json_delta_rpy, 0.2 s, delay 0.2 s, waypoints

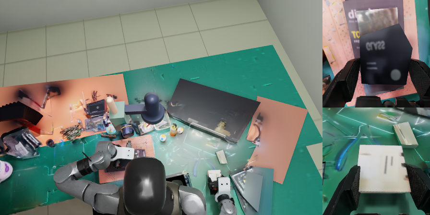R 86 -283 46, 82 4 -57, 4 -100 -1, 52. L 174 130 61, -6 -23 -97, -100 7 5, 63. Camera -19 -32 1066, 40 -2 -91, -3 -100 1

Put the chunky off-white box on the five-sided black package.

{"right": {"position": {"x": 0.1, "y": -2.1, "z": 3.7}, "rotation": {"roll": -0.7, "pitch": -0.6, "yaw": -0.6}, "grip": 0.34}, "left": {"position": {"x": 5.5, "y": -2.6, "z": -5.9}, "rotation": {"roll": -0.1, "pitch": -2.4, "yaw": -0.3}, "grip": 0.46}}
